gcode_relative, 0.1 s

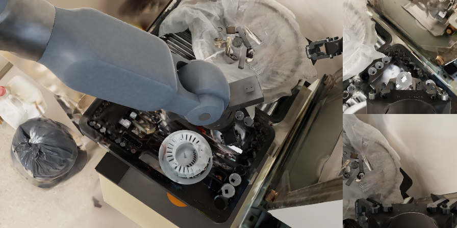R 674 -265 231, 54 -8 -84, 43 -83 36, 103. L 448 -133 100, 18 -45 -88, -87 -48 6, 33. Camera 143 51 870, 36 -4 -93, 29 -95 15

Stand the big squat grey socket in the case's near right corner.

T2 G91 G1 X-12.2 Y-2.2 Z-2.1 A1.0 B0.0 C0.4 S21.3
